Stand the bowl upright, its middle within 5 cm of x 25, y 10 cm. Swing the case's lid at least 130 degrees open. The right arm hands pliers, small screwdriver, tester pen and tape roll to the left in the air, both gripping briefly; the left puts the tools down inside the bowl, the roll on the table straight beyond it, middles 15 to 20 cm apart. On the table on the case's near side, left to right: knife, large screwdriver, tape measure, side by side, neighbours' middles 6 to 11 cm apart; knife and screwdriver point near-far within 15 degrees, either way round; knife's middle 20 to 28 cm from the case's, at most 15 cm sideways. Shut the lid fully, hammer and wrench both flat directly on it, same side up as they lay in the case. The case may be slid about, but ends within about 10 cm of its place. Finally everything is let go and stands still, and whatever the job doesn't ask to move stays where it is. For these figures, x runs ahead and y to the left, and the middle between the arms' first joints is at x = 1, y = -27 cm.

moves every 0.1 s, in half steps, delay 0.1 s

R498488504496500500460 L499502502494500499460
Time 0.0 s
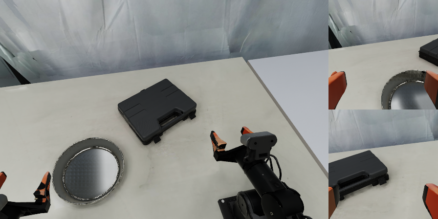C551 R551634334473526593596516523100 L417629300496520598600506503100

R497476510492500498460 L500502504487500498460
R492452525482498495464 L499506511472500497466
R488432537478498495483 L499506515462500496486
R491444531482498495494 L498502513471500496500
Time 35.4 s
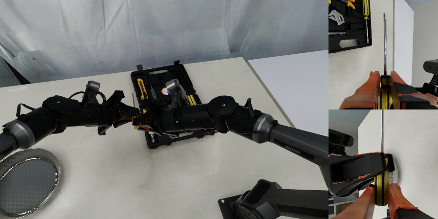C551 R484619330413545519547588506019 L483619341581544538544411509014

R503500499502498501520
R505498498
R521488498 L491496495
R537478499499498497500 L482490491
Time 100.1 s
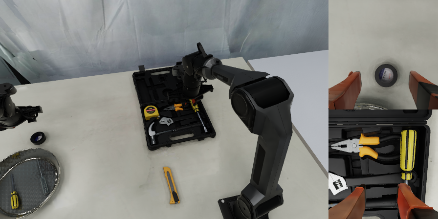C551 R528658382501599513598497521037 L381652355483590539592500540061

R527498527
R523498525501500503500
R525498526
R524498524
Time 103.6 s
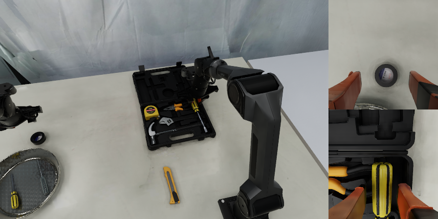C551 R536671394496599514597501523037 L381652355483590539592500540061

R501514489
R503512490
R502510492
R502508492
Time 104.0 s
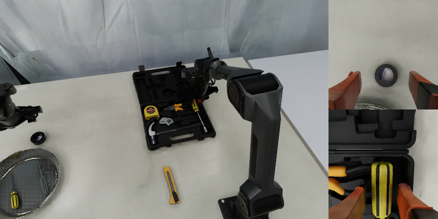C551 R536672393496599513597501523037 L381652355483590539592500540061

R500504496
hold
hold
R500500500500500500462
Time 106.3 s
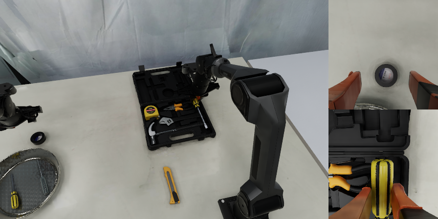C551 R535665394495598518597501523023 L381652355483590539592500540061

R466442453502500501490
R458464433497502501490
R455480421
R469488442
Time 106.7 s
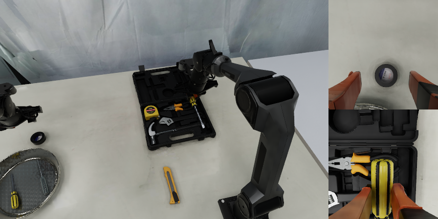C551 R530657387494598519597502523023 L381652355483590539592500540061

R474488442498502499490
R475488435498502499490
R470490424
R474490442
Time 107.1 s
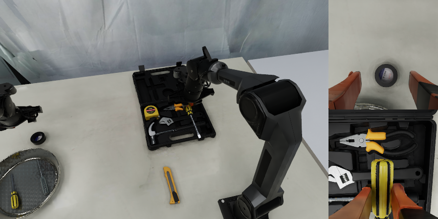C551 R525657376495599516598502522023 L381652355483590539592500540061

R478492442500502500490
R482492435
R481494423500502500490
R484494440
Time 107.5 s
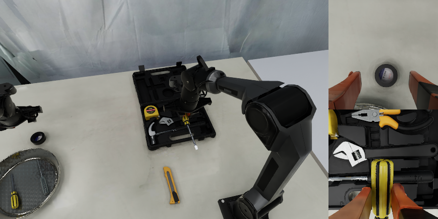C551 R522657364495599514598501522023 L381652355483590539592500540061

R488498440
R494500434502500501490
R496502421
R495500439500500500490
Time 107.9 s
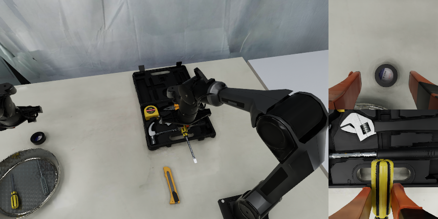C551 R521658352496599513598501522023 L381652355483590539592500540061

R500502439
R505504433501502498490
R511508422
R508506441
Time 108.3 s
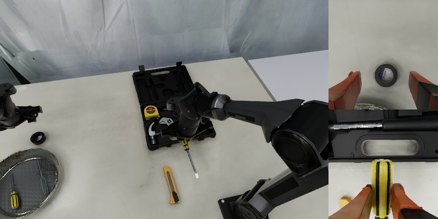C551 R521659341497599512598500522023 L381652355483590539592500540061

R511512443
R515518440502500501490
R516518443
R511532461
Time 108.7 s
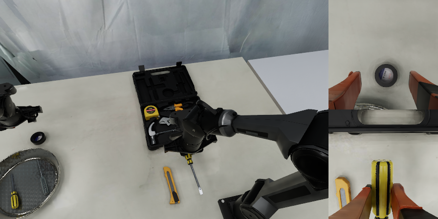C551 R524662330498599511598499522023 L381652355483590539592500540061

R505540482
R501532494
R498532499
R499532502
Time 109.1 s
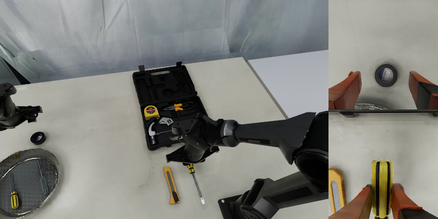C551 R525668326497599512598500522023 L381652355483590539592500540061

R499534502
R499530502
R499520502
R500516500
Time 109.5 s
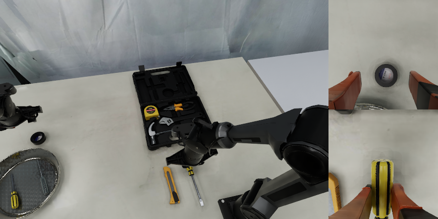C551 R525673326497599512598500522023 L381652355483590539592500540061

R500516500
R500518500
R500518500
R500514500
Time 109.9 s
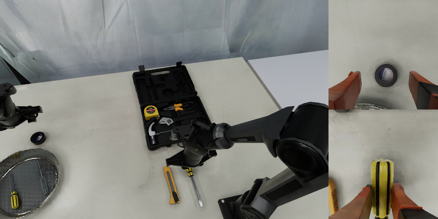C551 R525675326497599513598500522023 L381652355483590539592500540061

R501512498
R501508498
R501506498
hold
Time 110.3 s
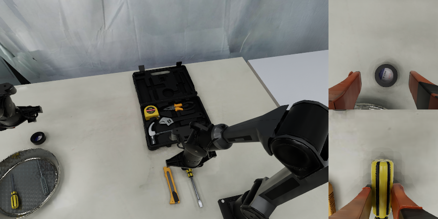C551 R525677326497599513598500521023 L381652355483590539592500540061

hold
hold
R501502498499500497516
R501502498499500497516
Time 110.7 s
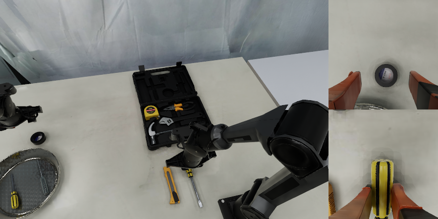C551 R525677326497599513598500522023 L381652355483590539592500540061

R500500500499500497513
hold
hold
hold
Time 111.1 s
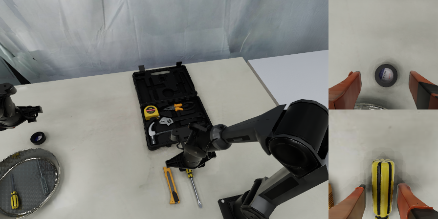C551 R525677326498599513598499522037 L381652355483590539592500540061

hold
hold
hold
hold
hold
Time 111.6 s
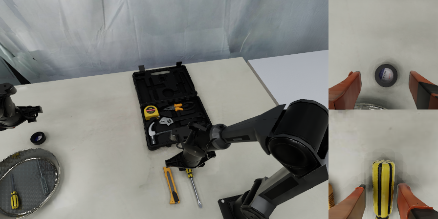C551 R525677326498599513598499522037 L381652355483590539592500540061

hold
R500486500
R502474501
R497448505501496503500
R493428510501492503500
R482434527498478499500
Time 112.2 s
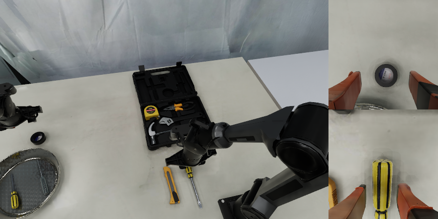C551 R524672327498599513597499523037 L381652355483590539592500540061

R478448543497468496500
R473464556496458495500
R472474562496452495500
R473480565495450497500
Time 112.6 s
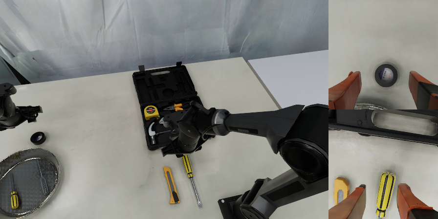C551 R520664334498599511592497540037 L381652355483590539592500540061

R475480566495448497500
R479482568495448497500
R480484569496448500500
R485486569496450500500
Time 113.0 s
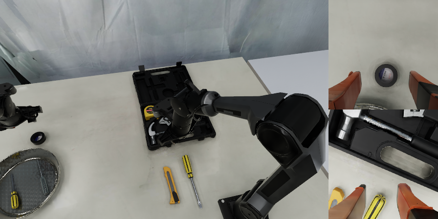C551 R516661346497600508577497564037 L381652355483590539592500540061

R487488570497450501500
R490490571498448504500
R493492571498448504500
R495494571500448504500
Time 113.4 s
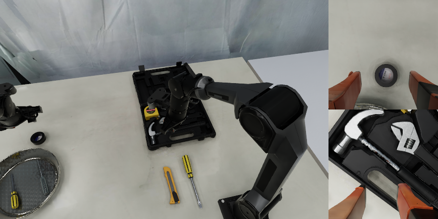C551 R513660358495600505556499583037 L381652355483590539592500540061

R497496571500450504500
R500498570501450507500
R503500569503450508500
R506502568504448509500
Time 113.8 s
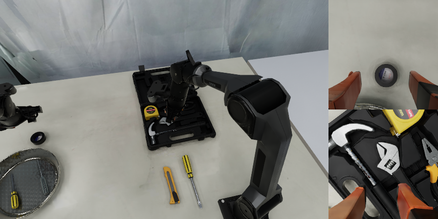C551 R513660370491600502530500595037 L381652355483590539592500540061

R507502569504448509500
R509502565505452507500
R511502557505458507500
R510502546505464507500
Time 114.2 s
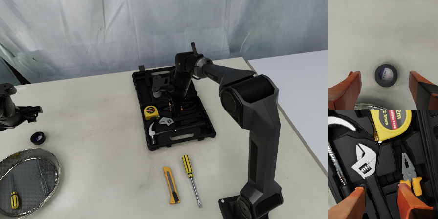C551 R514661381487599501503499600037 L381652355483590539592500540061

R509500536505472507500
R508498529504476506500
R508498524504482506500
R507498522504484506500
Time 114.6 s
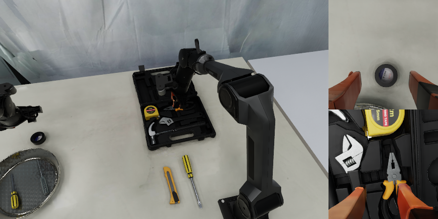C551 R515662387485599501487497599037 L381652355483590539592500540061

R506498519504486506500
R504496518502488505500
R505496516502490505500
R506496514502490505500
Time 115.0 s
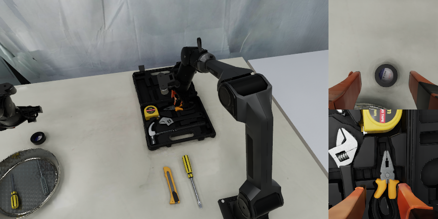C551 R516663390483599501479495598037 L381652355483590539592500540061

R503496511503494504500
R504496506
R501494503
R501494503
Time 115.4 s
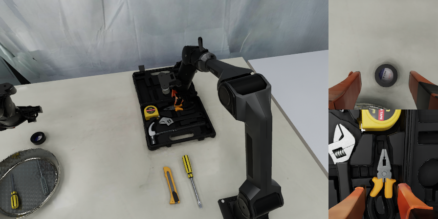C551 R516663392482598501476495597037 L381652355483590539592500540061

R501494503
R501494503
R501496503
R501496503
R501496503
R501496503
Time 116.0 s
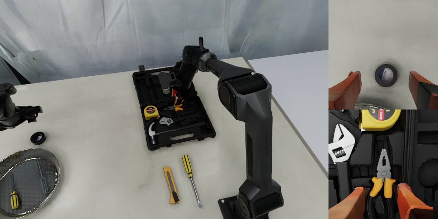C551 R516663392481598501476495597037 L381652355483590539592500540061

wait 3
R496508503498500499500
R494520504495498497500
R490538502492498498500
R488552496488498496500
R488554494488496494500
